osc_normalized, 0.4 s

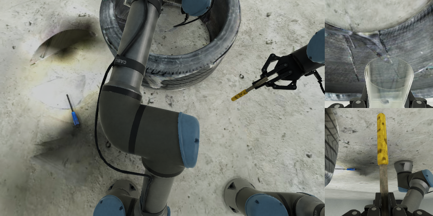R 428 -229 332, -34 76 -56, -91 -41 1, 12. L 769 149 294, 11 69 -71, -99 16 0, 46. Camera 237 88 852, 22 0 -98, -1 -100 0

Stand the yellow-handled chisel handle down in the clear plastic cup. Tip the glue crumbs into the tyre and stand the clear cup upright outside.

[-0.041, 0.159, -0.043, 0.062, 0.028, -0.114, 1.00, 0.041, 0.006, -0.276, 0.463, -0.081, -0.022, 0.86]
